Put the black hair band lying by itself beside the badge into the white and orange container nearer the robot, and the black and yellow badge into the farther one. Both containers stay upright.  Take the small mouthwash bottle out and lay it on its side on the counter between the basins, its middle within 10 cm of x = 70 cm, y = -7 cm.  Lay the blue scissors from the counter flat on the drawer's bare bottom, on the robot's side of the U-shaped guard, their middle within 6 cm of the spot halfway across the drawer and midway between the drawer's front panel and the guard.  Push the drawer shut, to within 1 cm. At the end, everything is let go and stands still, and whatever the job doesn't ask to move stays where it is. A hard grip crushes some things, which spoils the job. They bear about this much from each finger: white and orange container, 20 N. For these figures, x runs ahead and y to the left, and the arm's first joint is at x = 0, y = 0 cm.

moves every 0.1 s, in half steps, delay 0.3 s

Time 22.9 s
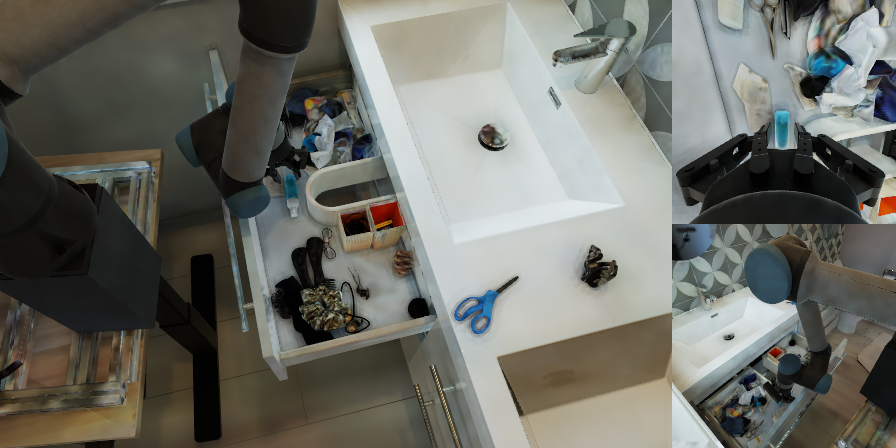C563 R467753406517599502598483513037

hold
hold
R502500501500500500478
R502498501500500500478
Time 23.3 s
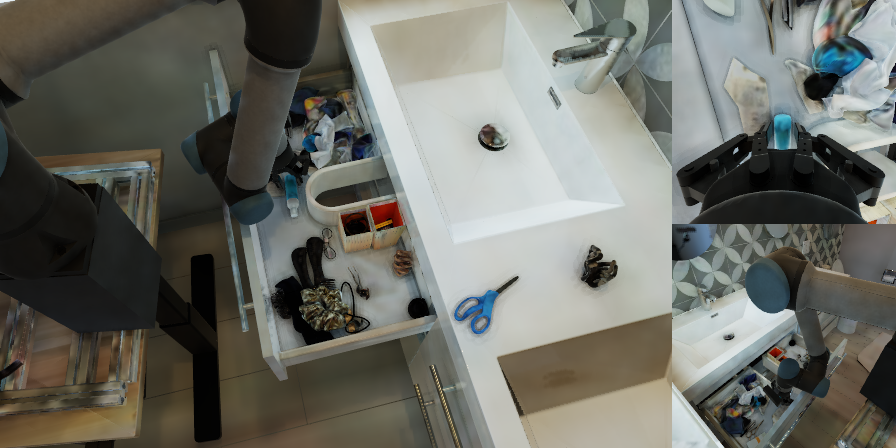C563 R468758406517599502598483513037

R500498500500500500481
R500496500500500500490
R502498501500500500490
R502498501500500500490
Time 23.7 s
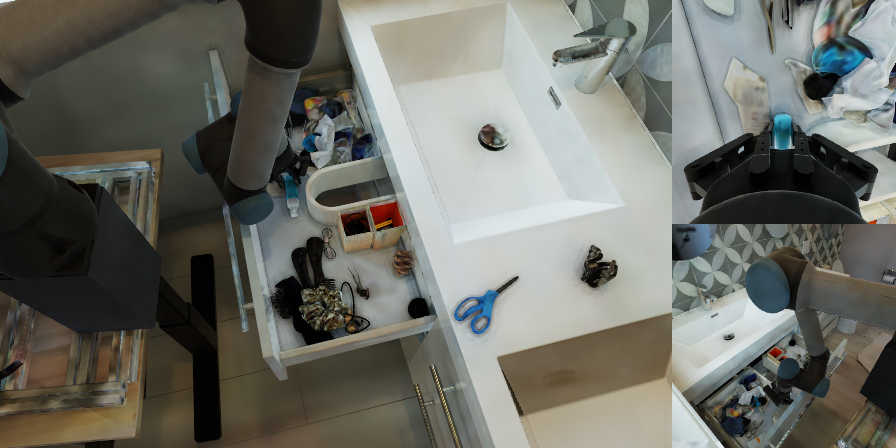C563 R468758406517599502598483513025

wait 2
R501468503
R499438502
R501392498500498500490
R505370496500494500490
R524360477499474502490
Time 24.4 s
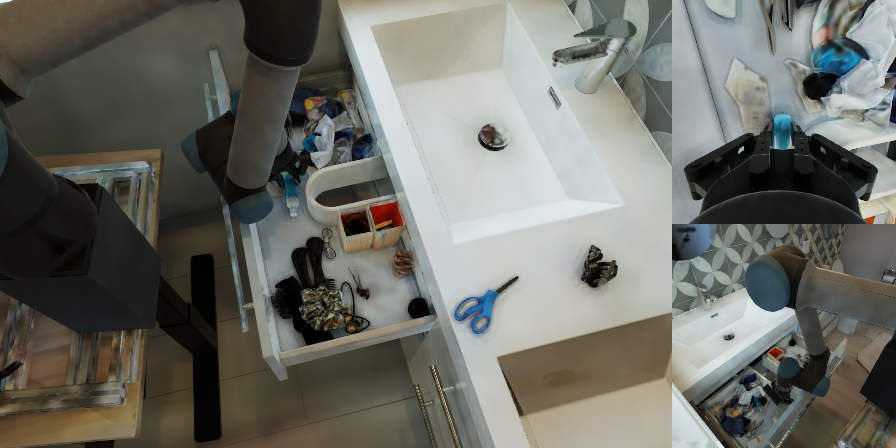C563 R468755406517599502598483513025

R539368460498456503490
R561384436497432505490
R570396425497422505490
R579406416497412505490
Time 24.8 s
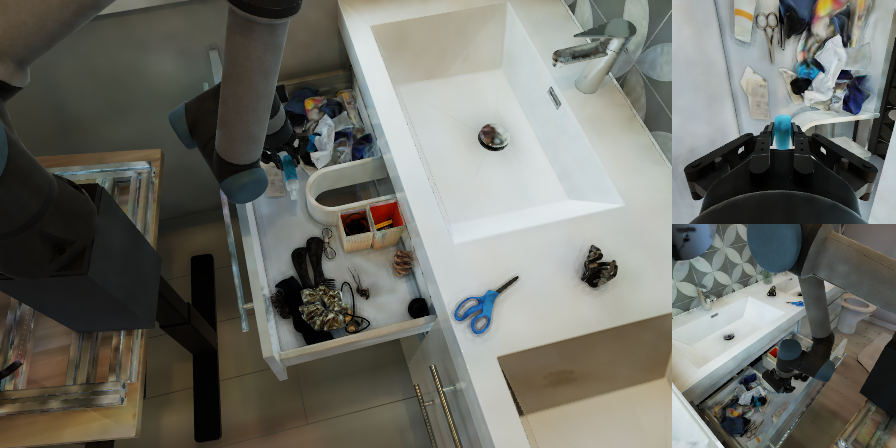C563 R470733403516599503596484522025

R578406415498412503490
R579406416501412503490
R578406415501414503490
R579406416503414502490
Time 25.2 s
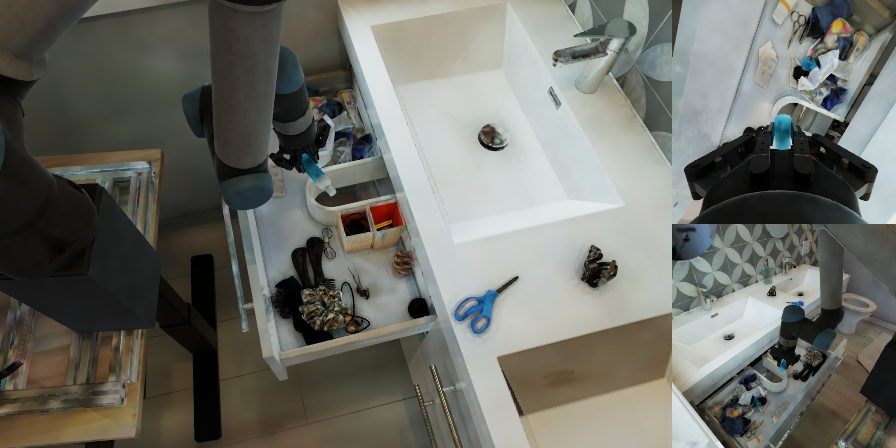C563 R483714390510599508575488565025

R578406418504414500490
R586412416505414498490
R592418414506414497490
R603438411504416497490
